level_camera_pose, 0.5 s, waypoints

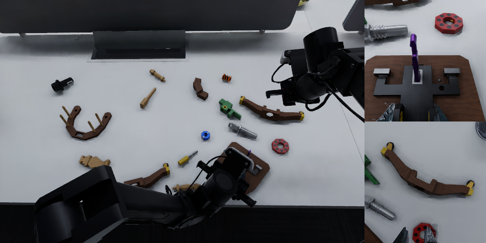R 266 543 417, -4 91 42, 100 0 9, 17. L 133 676 272, 57 50 65, 76 0 -66, 33. Camera 707, -2 84 54, 100 3 0
R567636354496591542600500509017 L533669318557550565576500434033

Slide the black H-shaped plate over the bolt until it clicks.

R566636355497591542600500509017 L534669319557549566575500434000
